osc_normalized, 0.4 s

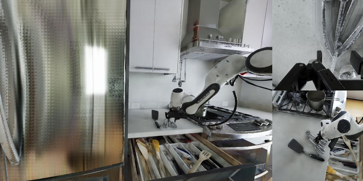R 622 109 25, 39 -24 -89, 50 86 -1, 52. Camera -57 720 380, 94 -34 -9, -33 -94 3

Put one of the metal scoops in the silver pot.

[0.001, 0.003, -0.005, 0.000, 0.000, 0.000, -0.16]
